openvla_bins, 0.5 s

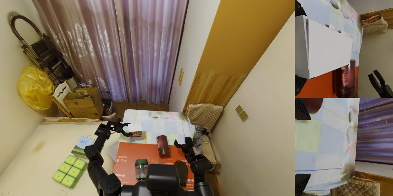R 320 394 1145, -6 -17 98, 100 -5 5, 108. L -145 331 1220, 87 29 40, 8 71 -69, 85. Camera 1237, 0 -70 -72

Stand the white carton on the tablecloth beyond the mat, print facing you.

128 128 128 128 128 128 255 128 136 136 128 128 128 106
